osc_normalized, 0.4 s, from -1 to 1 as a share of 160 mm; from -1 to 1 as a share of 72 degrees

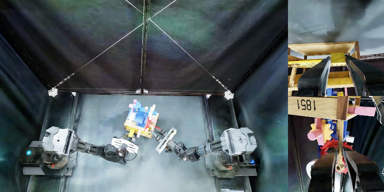R 128 -59 154, 63 76 -14, -77 63 -10, 8. L 125 64 49, 67 -22 -71, 31 95 0, 24. Camera -214 21 1231, 45 -3 -89, 0 -100 3

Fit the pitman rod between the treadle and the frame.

[-0.009, 0.021, -0.001, -0.001, 0.004, -0.213, 1.00, 0.000, 0.000, 0.000, 0.000, 0.000, 0.000, 0.58]
